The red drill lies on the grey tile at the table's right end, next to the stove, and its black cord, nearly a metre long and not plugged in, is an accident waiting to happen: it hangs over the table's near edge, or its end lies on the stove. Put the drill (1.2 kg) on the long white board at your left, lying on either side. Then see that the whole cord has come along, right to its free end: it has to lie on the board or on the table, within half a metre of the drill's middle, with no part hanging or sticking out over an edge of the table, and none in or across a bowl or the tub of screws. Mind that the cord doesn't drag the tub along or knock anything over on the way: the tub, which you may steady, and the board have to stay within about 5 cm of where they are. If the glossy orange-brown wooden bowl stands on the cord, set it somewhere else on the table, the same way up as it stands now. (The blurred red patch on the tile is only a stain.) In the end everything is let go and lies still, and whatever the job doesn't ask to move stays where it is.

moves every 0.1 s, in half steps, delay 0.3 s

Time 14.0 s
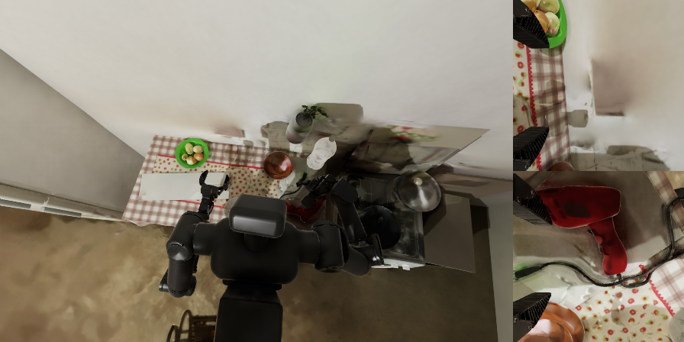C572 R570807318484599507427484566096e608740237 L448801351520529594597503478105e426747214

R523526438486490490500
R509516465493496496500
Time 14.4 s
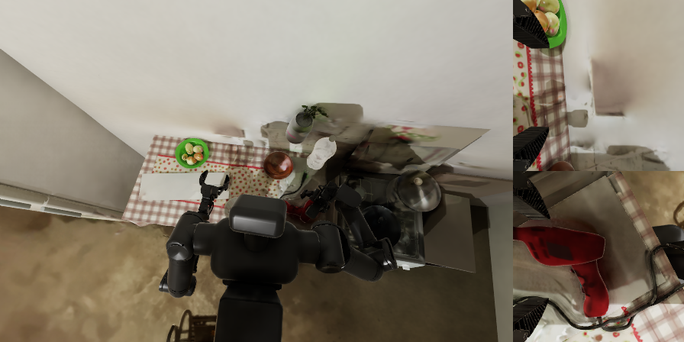C572 R577812302492600494420498560105e614732232 L448801351520529594597503478105e426747214

hold
hold
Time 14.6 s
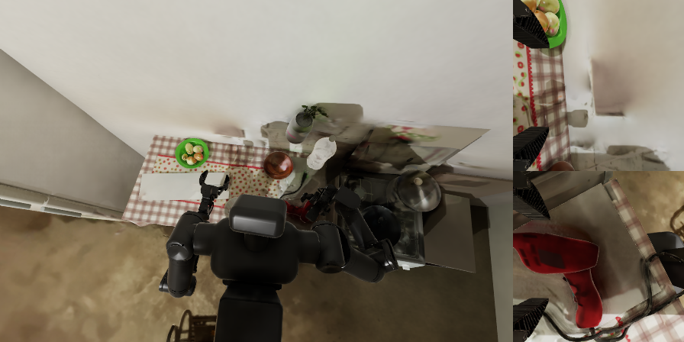C572 R578813299493599492420500560105e614732231 L448801351520529594597503478105e426747214

R507526498
R510554492500504500500
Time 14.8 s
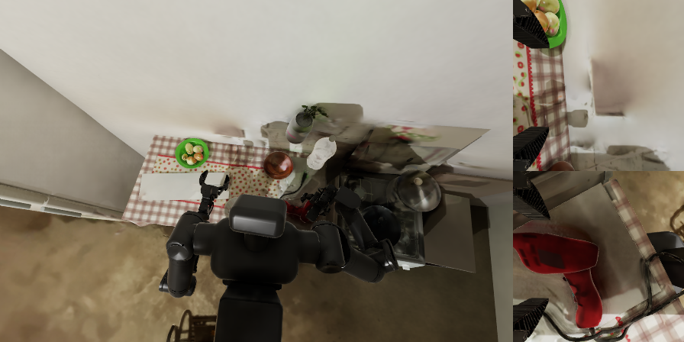C572 R578813299493599492420500560105e614732231 L448801351520529594597503478105e426747214

R504568486
R499570487
R494564490
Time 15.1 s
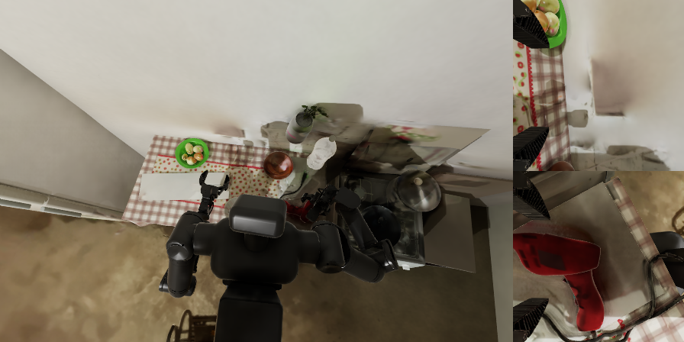C572 R579817299494600493420499560105e614732231 L448801351520529594597503478105e426747214

R494558492
R490544491
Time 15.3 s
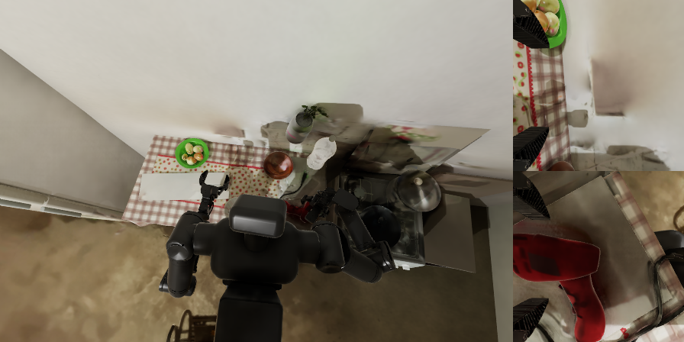C572 R580824297494600492421500561105e612734231 L448801351520529594597503478105e426747214

R489534489
R491518494500502500460
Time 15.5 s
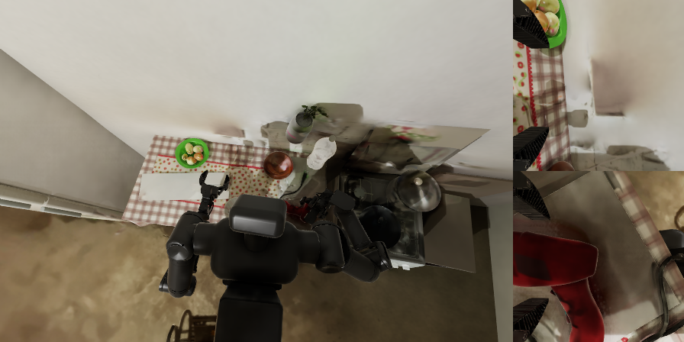C572 R579830297494599492421500561105e610736231 L448801351520529594597503478105e426747214

R497506497498502499460
R495500497498500501460
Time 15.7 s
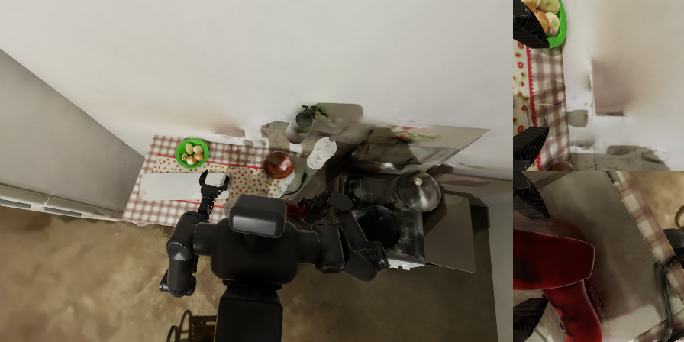C572 R579834296494599492421500561105e609738231 L448801351520529594597503478105e426747214

R496500499499500502460
R498500501502500501460
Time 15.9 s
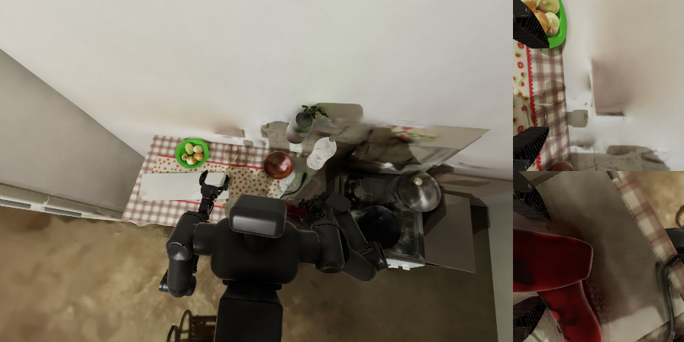C572 R579836295494600492421500562094e608738231 L448801351520529594597503478105e426747214

R495500503502500501460
R495500503500500500460
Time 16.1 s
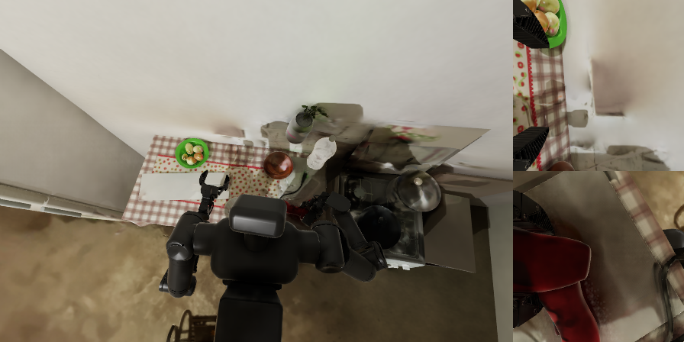C572 R578836295494599491421501562070e608738231 L448801351520529594597503478105e426747214

R496500501499500502460
R497484503
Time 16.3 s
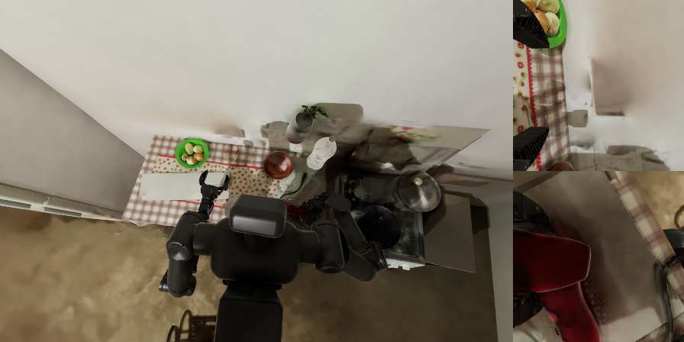C572 R578836295494599492421501562069e608738231 L448801351520529594597503478105e426747214

R497468505
R501444519
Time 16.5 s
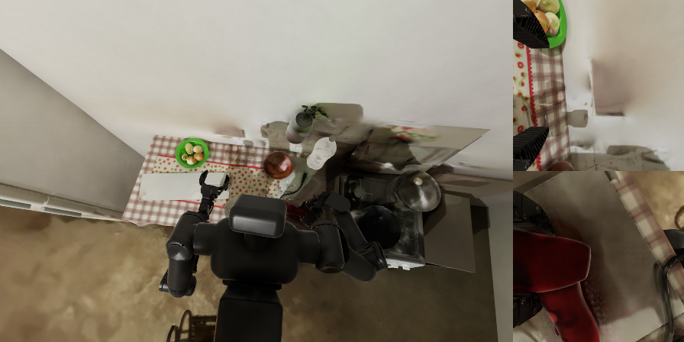C572 R578836295494599491421501561069e608738231 L448801351520529594597503478105e426747214

R504432532
R505436535
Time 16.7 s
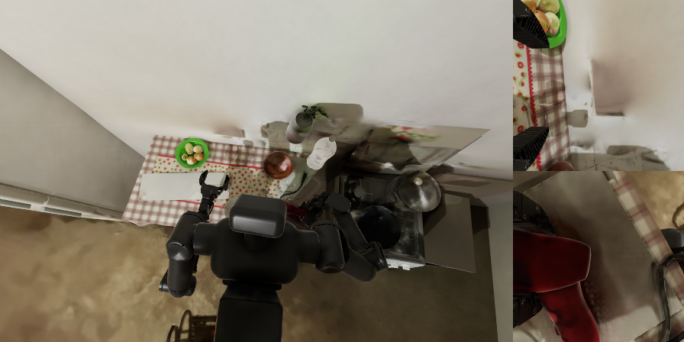C572 R578835294493599491421500562069e608738231 L448801351520529594597503478105e426747214

R504446532
R503468521
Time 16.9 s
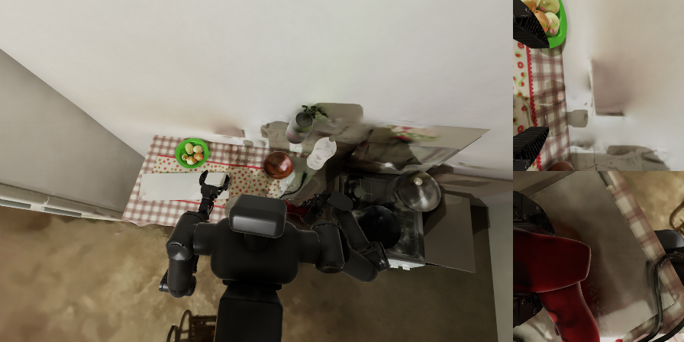C572 R577829295493599490421501562069e609737231 L448801351520529594597503478105e426747214

R503484513
R502492507
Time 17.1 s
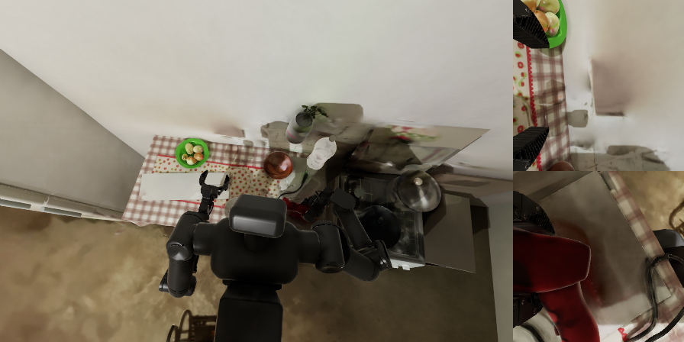C572 R578824298493599490421501562069e611736232 L448801351520529594597503478105e426747214

R502492507
R500492506
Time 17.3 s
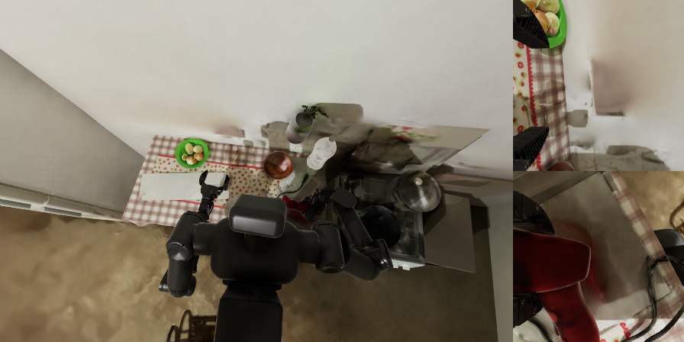C572 R578822299493599491421500562069e611735232 L448801351520529594597503478105e426747214

R500492506
R500494506
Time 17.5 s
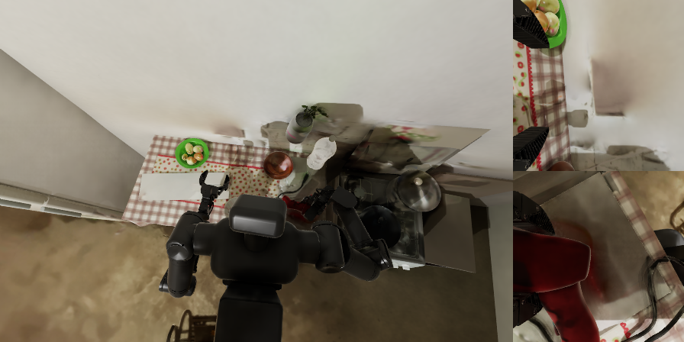C572 R578822299493599491421500562069e611735232 L448801351520529594597503478105e426747214

R503496505
R501498502
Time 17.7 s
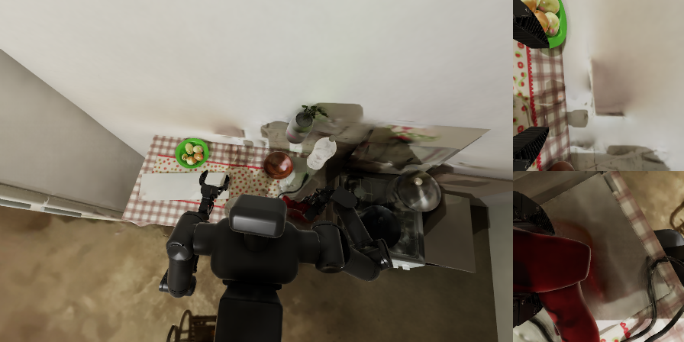C572 R578821299493599491421500562069e611735232 L448801351520529594597503478105e426747214

hold
hold
